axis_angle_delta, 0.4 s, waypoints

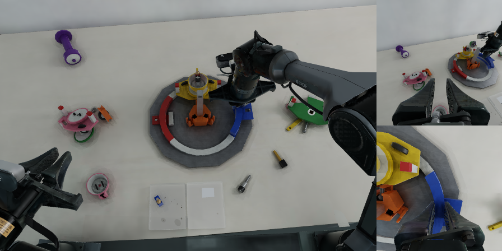R 371 -125 52, 10 -1 -99, 12 -99 2, 17. L 173 245 236, 87 -28 -41, -32 -95 -2, 22. Camera 2 0 695, 43 2 -90, -4 -100 -4

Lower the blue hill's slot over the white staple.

right position: -0.2 0.0 -0.5; rotation: 0.58 -0.52 0.63 0.1; gripper: 0.0
left position: 0.0 0.0 0.0; rotation: -0.07 0.73 0.68 0.1; gripper: 2.2
